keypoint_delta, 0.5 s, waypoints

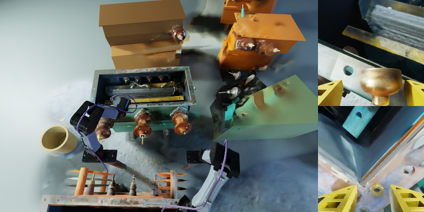R 142 934 -114, -2 100 -2, -64 0 77, 33. L -294 1002 504, -35 71 62, 89 4 46, 65. Camera 1767, 1 89 45, 100 -1 0

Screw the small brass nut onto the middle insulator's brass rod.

R501514505502501510509500504 L502498509501499497512503506
